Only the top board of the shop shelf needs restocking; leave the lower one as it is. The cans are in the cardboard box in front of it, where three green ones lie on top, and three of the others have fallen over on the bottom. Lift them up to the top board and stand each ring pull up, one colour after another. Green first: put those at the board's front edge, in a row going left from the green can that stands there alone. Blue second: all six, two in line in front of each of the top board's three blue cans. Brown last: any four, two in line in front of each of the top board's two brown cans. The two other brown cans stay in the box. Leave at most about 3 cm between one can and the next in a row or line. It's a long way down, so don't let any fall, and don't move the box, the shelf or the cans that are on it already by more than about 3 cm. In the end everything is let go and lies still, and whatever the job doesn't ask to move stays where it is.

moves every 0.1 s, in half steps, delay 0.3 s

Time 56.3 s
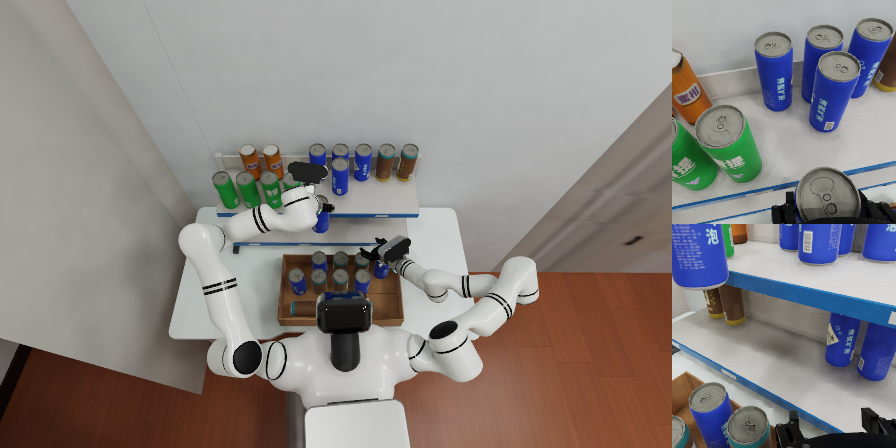C559 R531779395454559567582498558061e616706331 L489725402509583555599500484057e434670342

R541522478488498491500 L540496540504498499490
R533514487492500493500e509486483 L531500534503496500490
R520510493495500496500e509500485 L522496519
R518510494496502498500 L519496515
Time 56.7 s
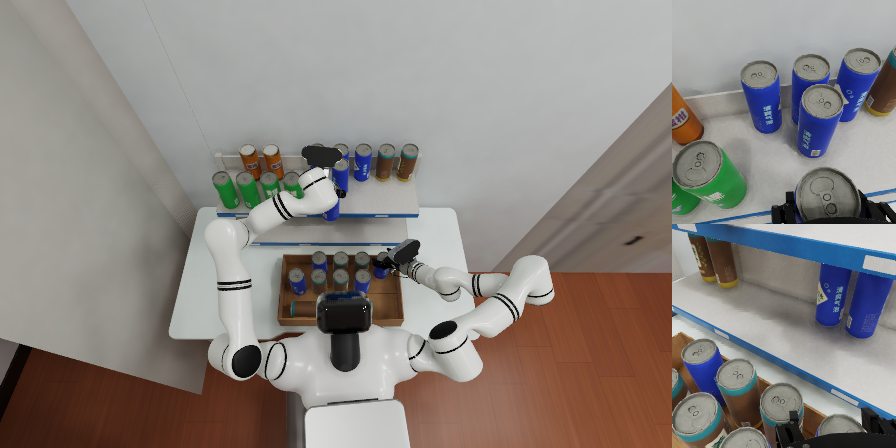C559 R541786389458569559581500558061e618698328 L497721410507583555599500488057e446668344

R518512491495500496500 L517500519503500498490
R518512491495500496500 L516500521
R513506497498500497500 L512498516502498499490
R512508496498498497500 L511498514
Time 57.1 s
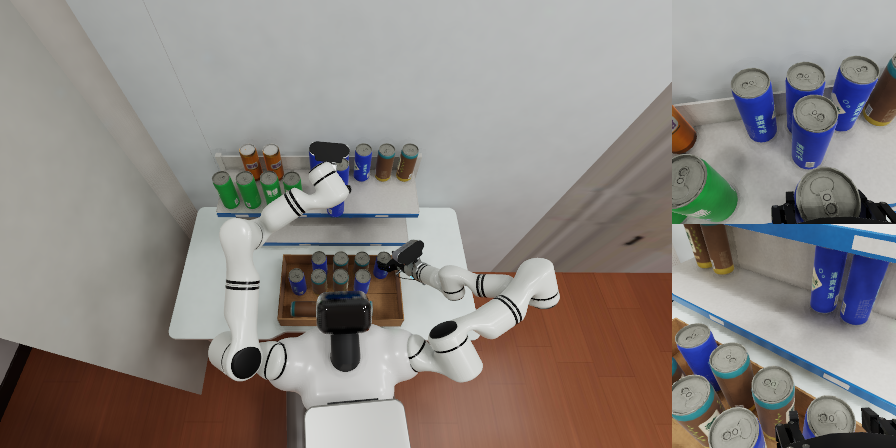C559 R546788387460573556581500558061e619696326 L501721415506583556599501489057e453669344

R512508496498498497500 L514498515
R512506496498500497500e505504491 L514498515
R510506497e505506491 L513496513503498500490
R509508495 L509496508
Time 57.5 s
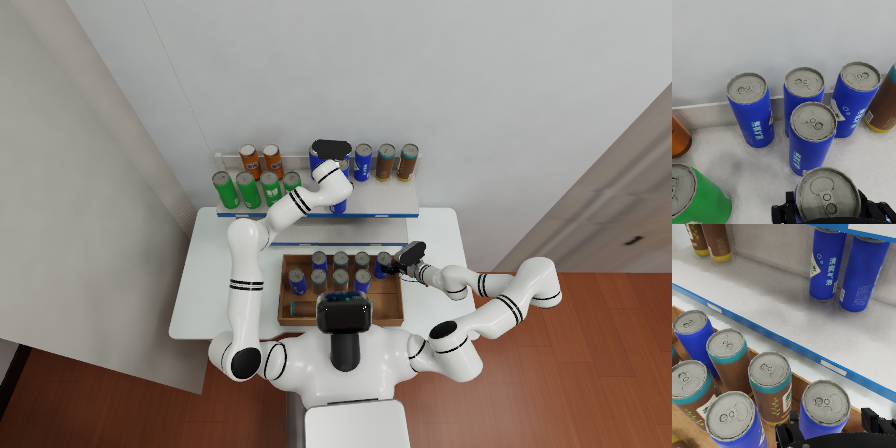C559 R548790385461575553581500559061e620695325 L503722418505583556600500491057e456670345

L508494504
L502494503
L502494503
L502494503
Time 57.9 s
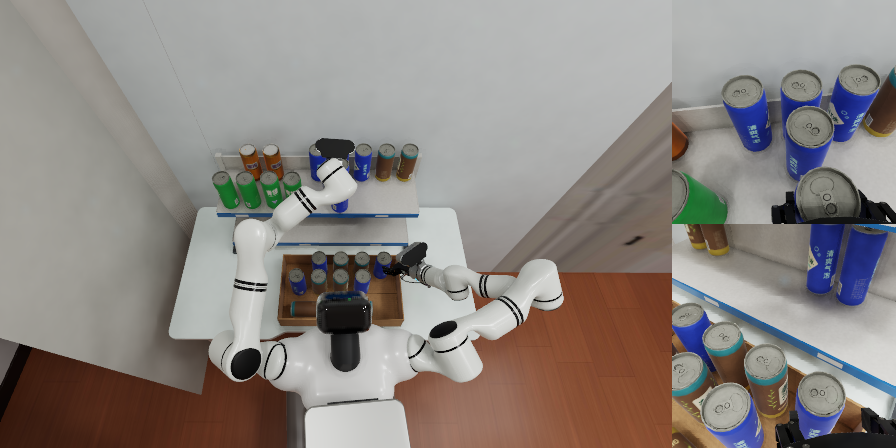C559 R550791384462576552581500559061e620695324 L504723419504583556600500492057e459671345

L502494503
L502494503
L501496502
hold
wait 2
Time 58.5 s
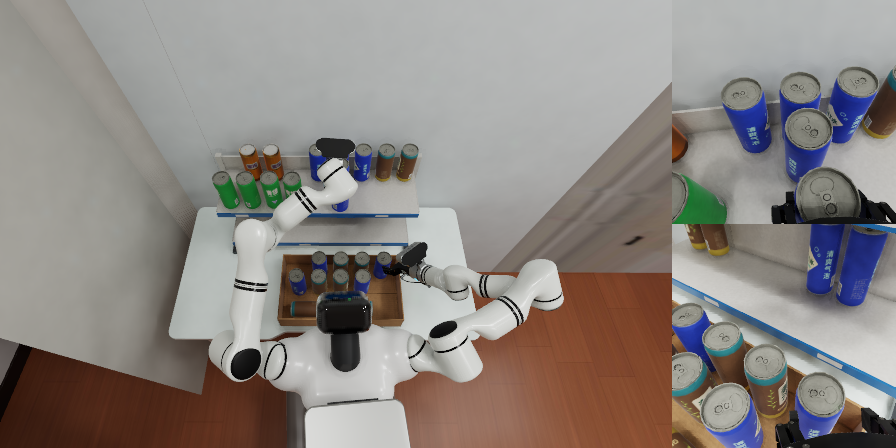C559 R550791384462576553581500559061e620695324 L504722419505582557600500491057e459671344

R490518513 L500506510
R483532523 L501514517
R478528517 L499516516
R480524513 L499516506
R484522512 L500512503
R486520511 L500510500
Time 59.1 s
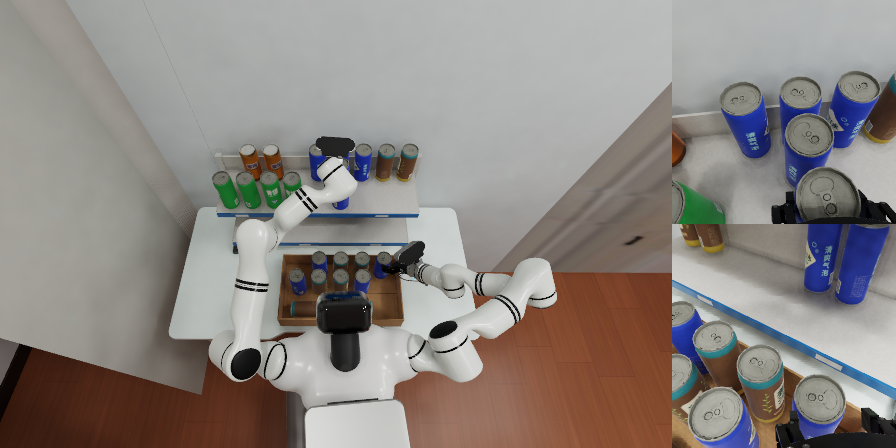C559 R549795388463576553581499558061e619699327 L505723422505582557600500491057e460672345

R486516508 L500508500
R489514506e498524501 L500508500
R492512506e499524498 L500508500
R494516502 L500508500
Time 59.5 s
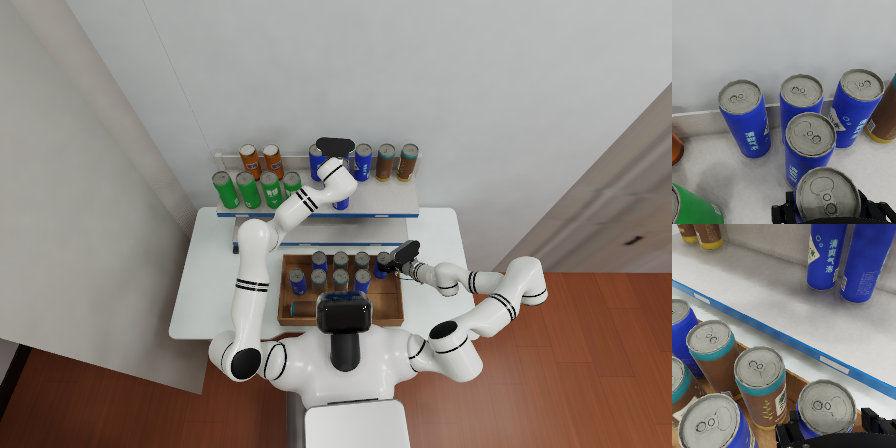C559 R547799390462576553581500558061e617703330 L505725422505582557600500491057e460673345

R491514505 L500508500
R491510505 L500508500
R494506502 L500506500
R497502500 L499504498
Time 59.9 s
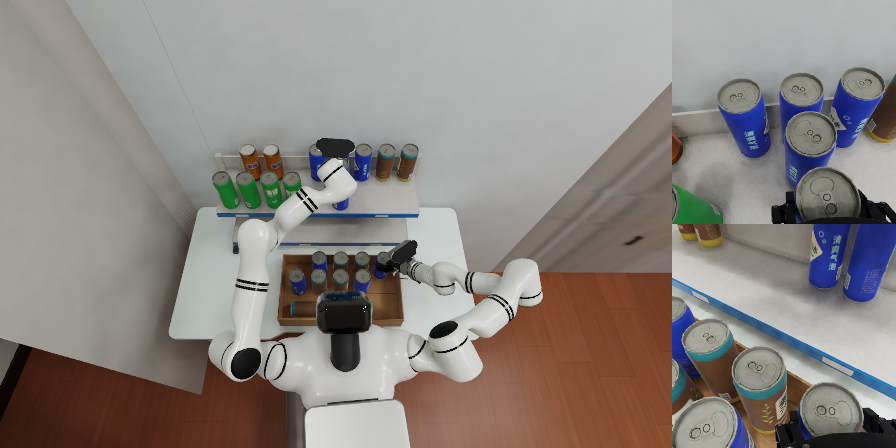C559 R545802392462576553581499559062e616707330 L505725423505582557600500491057e460673345

hold
hold
hold
hold
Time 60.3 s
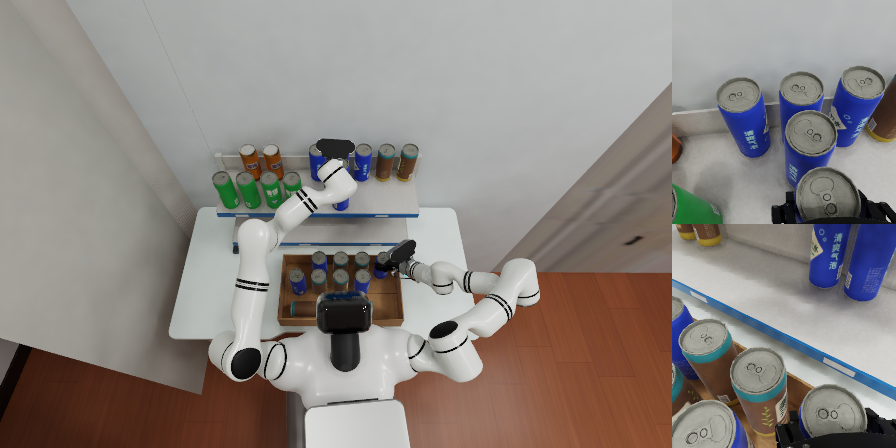C559 R545802393462576553581500558062e616708331 L505726423505582557600500491057e460673345

hold
R499500498497500500460 L500502500500500500514
R499500498497500500460 L500500500500500500506
R501498502500500500460 L500500500500500500505
R501500502500500500460
R501500502500500500460
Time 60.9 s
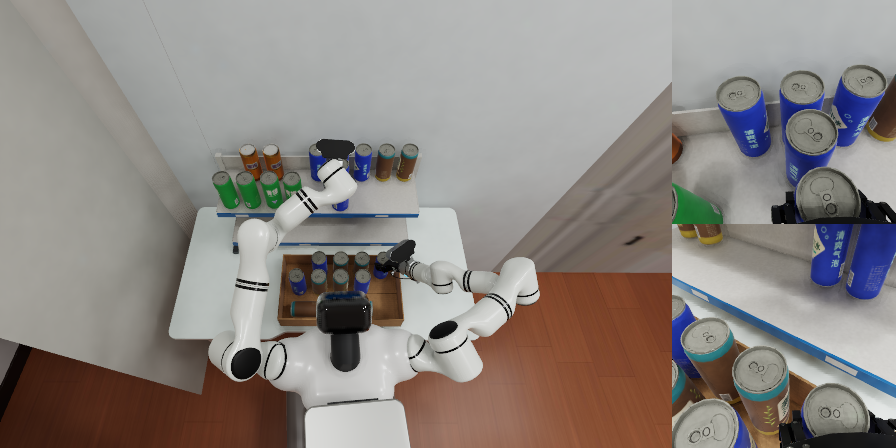C559 R544803392462577552581500559056e615708331 L505726423505582557600500491058e460673345

hold
hold
R500476500 L500492493
R500454500 L500484487
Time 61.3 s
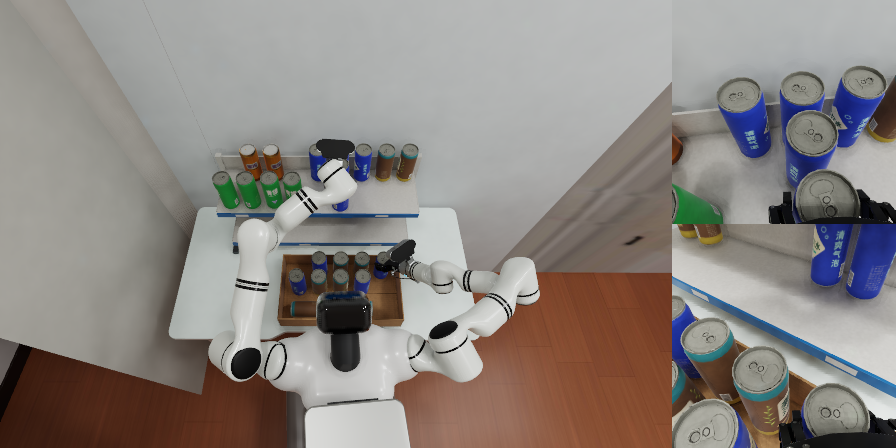C559 R544803392462577552581500559056e615707331 L505726423505582557600500491061e460673345

R499434498 L500468480
R502430496497500500490 L499460473
R502428496496502498490 L498466468503502498500
R501422502500504497490e496432488 L499478466504504499500
R500424503500504497490e498442481 L492510466503506500500
